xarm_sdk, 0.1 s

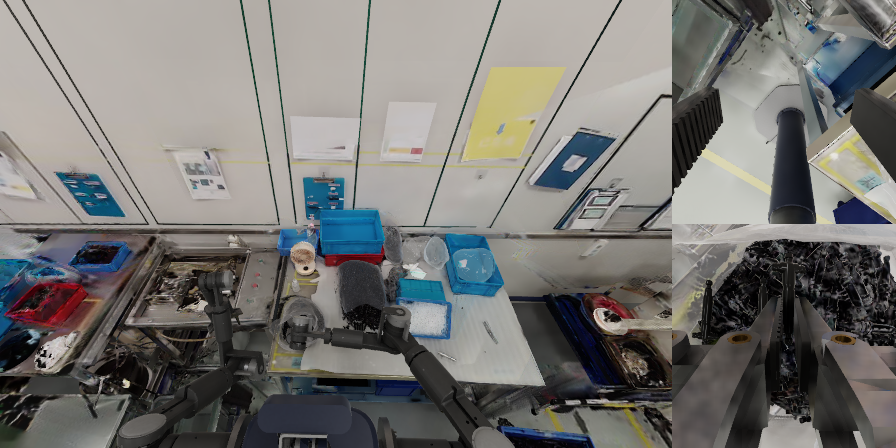R 503 139 99, 58 17 -80, 55 -81 23, 7. L 448 411 161, -6 -2 -100, 64 -77 -3, 74. Camera -49 -49 1315, 70 1 -71, 2 -100 1
right.set_servo_cartesian([503.3, 139.2, 99.0, 164.0, -33.9, 43.3])
right.set_gripper_position(80)
left.set_servo_cartesian([448.3, 410.6, 161.4, -178.4, 3.3, 40.1])
left.set_gripper_position(841)

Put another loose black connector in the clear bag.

right.set_servo_cartesian([507.4, 139.5, 89.8, 164.1, -33.8, 43.1])
right.set_gripper_position(0)
left.set_servo_cartesian([448.0, 410.9, 161.3, -178.4, 3.3, 40.1])
